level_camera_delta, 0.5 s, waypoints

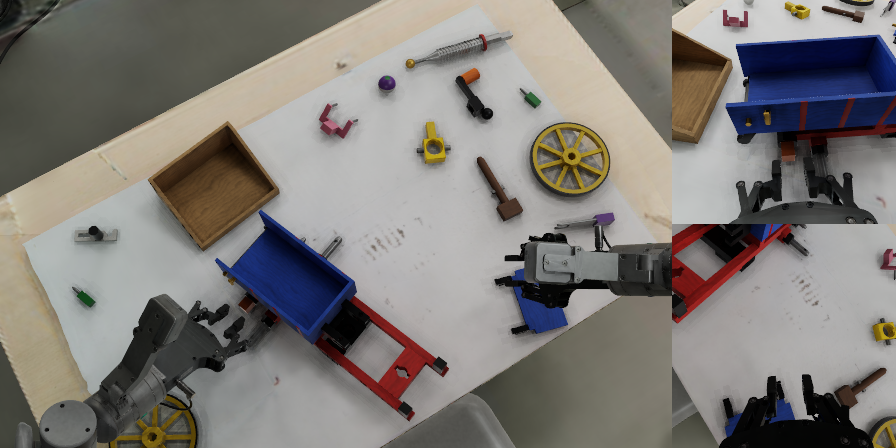R 231 923 241, -62 76 19, -1 -25 97, 24. L -145 999 192, 59 50 63, 77 -12 -63, 21. Camera 1038, 0 95 31, 100 0 0

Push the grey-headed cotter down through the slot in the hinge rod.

R698565520478547542501 L500500500500500500499
